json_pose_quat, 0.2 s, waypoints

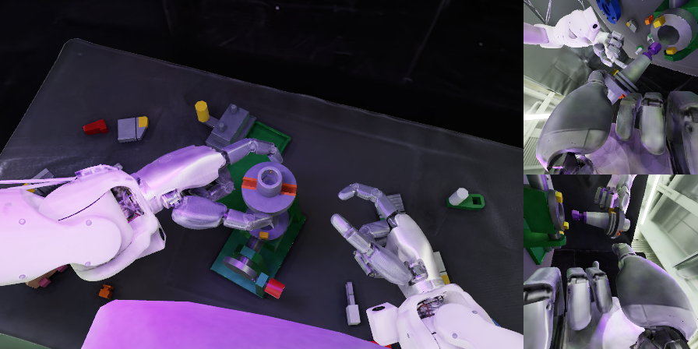R 406 -58 204, 20 97 13, -83 10 54, 46, tips -49 -66 202, -45 -119 202, -21 -75 99, -2 -79 92, 15 -87 82. L 392 50 244, 5 -86 -51, 100 6 -2, 69, tips -56 60 201, -57 144 201, -20 75 102, 0 77 96, 19 83 84. Camera 187 3 796, 38 9 -92, 24 -97 0
{"right": {"position": [0.406, -0.058, 0.204], "rotation": [0.423, -0.252, 0.608, 0.623], "gripper": 0.046, "thumb": [-0.049, -0.066, 0.202], "index": [-0.045, -0.119, 0.202], "middle": [-0.021, -0.075, 0.099], "ring": [-0.002, -0.079, 0.092], "little": [0.015, -0.087, 0.082]}, "left": {"position": [0.392, 0.050, 0.244], "rotation": [0.357, 0.591, 0.636, -0.344], "gripper": 0.069, "thumb": [-0.056, 0.060, 0.201], "index": [-0.057, 0.144, 0.201], "middle": [-0.020, 0.075, 0.102], "ring": [0.000, 0.077, 0.096], "little": [0.019, 0.083, 0.084]}}

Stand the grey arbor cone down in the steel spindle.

{"right": {"gripper": 0.048}, "left": {"position": [0.391, 0.051, 0.240], "rotation": [0.366, 0.590, 0.634, -0.340], "gripper": 0.025, "index": [-0.057, 0.143, 0.201], "ring": [0.000, 0.077, 0.095]}}
